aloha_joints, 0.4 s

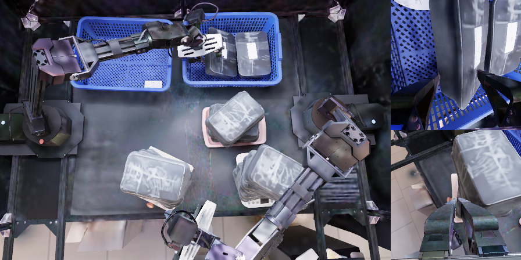R joints 45 32 -34 -54 77 80, -280 52 247, 39 72 -58, 88 -48 0, 0. L joints 25 34 -16 -6 45 -64, 222 -89 81, 12 -44 -89, -2 -90 45, 59. Camera -208 -14 952, 20 -1 -98, -3 -100 1
[0.429, 0.589, -0.280, -0.102, 0.780, -1.116, 0.98, 0.787, 0.563, -0.599, -0.948, 1.352, 1.391, 0.00]

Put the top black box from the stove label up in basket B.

[0.461, 0.422, -0.160, -0.172, 0.740, -1.045, 1.00, 0.787, 0.567, -0.603, -0.950, 1.353, 1.393, 0.00]
